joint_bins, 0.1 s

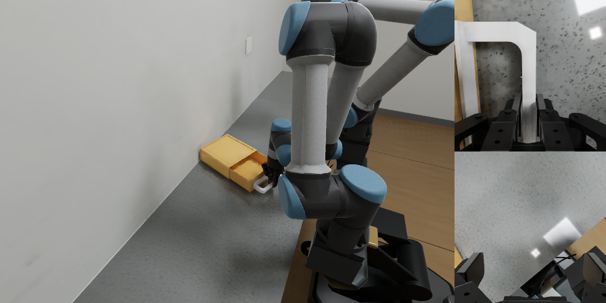R joints -205 -117 117 -89 -90 17, 323 -333 422, -2 1 -100, -67 -74 0, 85. L joints -241 -61 147 -175 -90 48, 281 101 41, 1 0 -100, -94 33 -1, 11. Camera 104 918 798, 35 -73 -59, -90 -44 0

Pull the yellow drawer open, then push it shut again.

128 128 128 128 128 128 255 130 128 125 131 128 130 1
